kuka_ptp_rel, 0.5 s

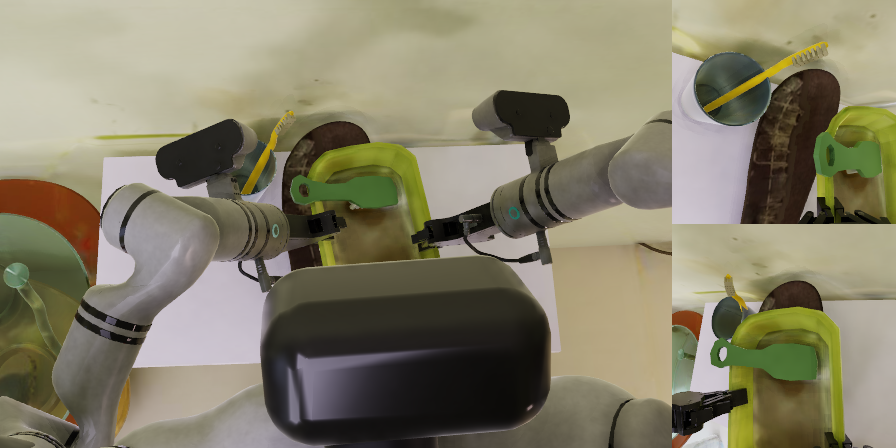R joints 39 74 -154 -94 -88 -32 210, 261 -101 157, 4 52 -85, 12 -85 -51, 6. L joints -13 -128 109 102 154 84 -221, 281 19 159, 20 -43 -88, 10 -89 45, 6. Camera 5 27 1127, 28 -2 -96, -9 -100 0

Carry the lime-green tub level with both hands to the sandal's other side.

R: PTP_REL {A1 -10.22, A2 -0.19, A3 12.88, A4 22.62, A5 20.27, A6 -16.32, A7 -38.64}
R: GRIP(0.0)
L: PTP_REL {A1 -27.21, A2 -0.06, A3 12.00, A4 -25.41, A5 -3.94, A6 -18.28, A7 -23.57}
L: GRIP(0.0)
